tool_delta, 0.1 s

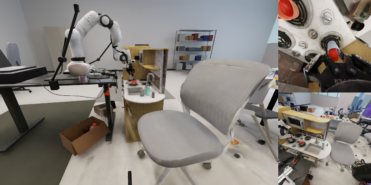R -107 314 1497, 14 97 20, -80 -1 60, 49. Camera 468, 0 35 94, 100 0 0

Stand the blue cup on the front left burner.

R495498506501499501521
